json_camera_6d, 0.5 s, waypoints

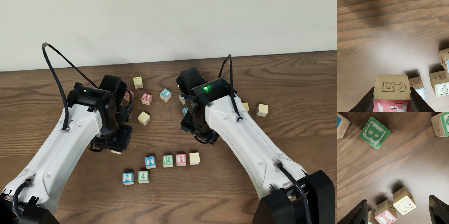R 97 61 691, 7 37 92, 86 45 -25, 56. L -149 98 681, 0 48 88, 98 19 -11, 30. Camera 749, -1 -45 -89
{"right": {"position": [0.097, 0.061, 0.691], "rotation": [0.506, -0.813, 0.288, 0.859, 0.447, -0.249], "gripper": 0.056}, "left": {"position": [-0.149, 0.098, 0.681], "rotation": [0.220, -0.856, 0.467, 0.975, 0.192, -0.108], "gripper": 0.030}}

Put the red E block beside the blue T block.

{"right": {"position": [0.277, 0.054, 0.712], "rotation": [0.844, -0.535, -0.028, 0.479, 0.778, -0.407], "gripper": 0.057}, "left": {"position": [-0.092, 0.129, 0.678], "rotation": [-0.051, -0.889, 0.456, 0.999, -0.052, 0.011], "gripper": 0.015}}
